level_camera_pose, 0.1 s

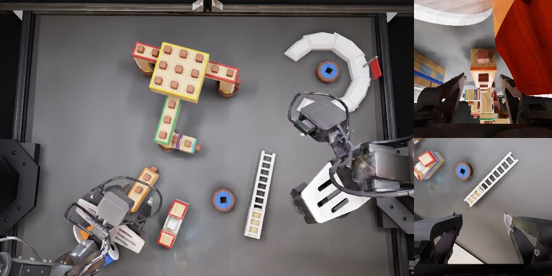R 164 504 -17, -27 96 -11, 83 28 48, 55. L -149 679 -23, 38 70 60, -84 0 54, 53. Camera 712, 0 99 14, 100 0 0
R541626246473596489583528548055 L463670244538570560416500554053

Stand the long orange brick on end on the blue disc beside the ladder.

R541626246473596489583529548056 L463671245538571559416500554054
